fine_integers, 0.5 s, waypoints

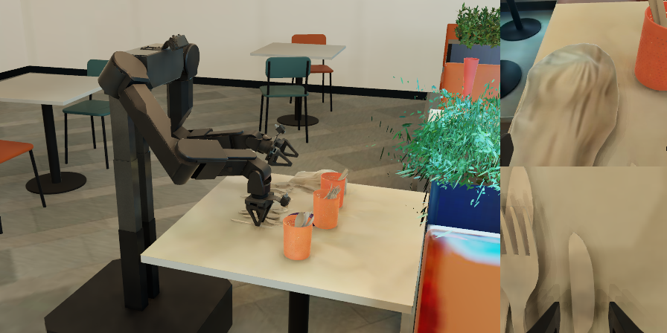R 438 -119 19, 1 -1 -100, -7 -100 1, 31. L 440 251 117, 92 5 -38, 4 -100 -2, 99. Camera 1003 -1722 833, -33 88 -34, 94 35 0
43840,-11895,1949,31291,-1104,104,3106,43963,25059,11682,-25726,-348,-17237,9887

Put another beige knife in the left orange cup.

43801,-11842,654,31313,-1107,173,3039,43963,25059,11682,-25726,-348,-17237,9887
